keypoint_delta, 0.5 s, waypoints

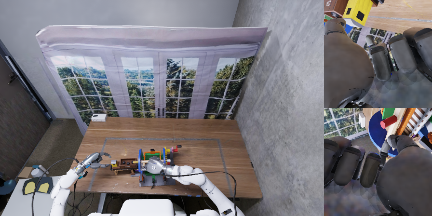R -84 1060 519, -13 69 72, 86 43 -26, 0, tips -62 -159 218, -63 -163 221, -35 -148 128, -15 -150 123, 1 -156 117. L -393 1122 574, 76 65 4, -4 -2 100, 45, tips -61 143 221, -61 199 222, -27 155 120, -5 155 118, 13 161 109. Camera 1312, -1 71 70, 100 1 0

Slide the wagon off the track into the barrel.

R500500500500500500500500500t500500500i500500500m500500500 L498506501501498504502497495m500500500l500500500
